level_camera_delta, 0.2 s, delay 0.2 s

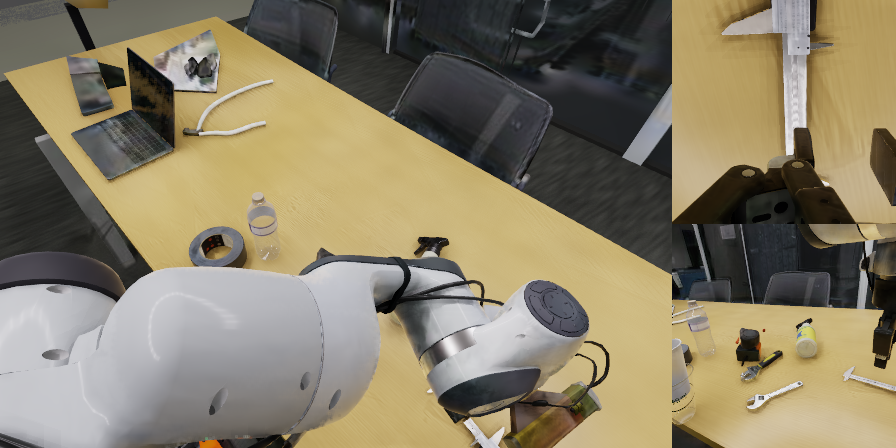R 225 712 218, -1 100 0, -87 -1 -50, 32. Camera 805, 0 75 67, 100 0 0

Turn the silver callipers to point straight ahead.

R518503499499498499499
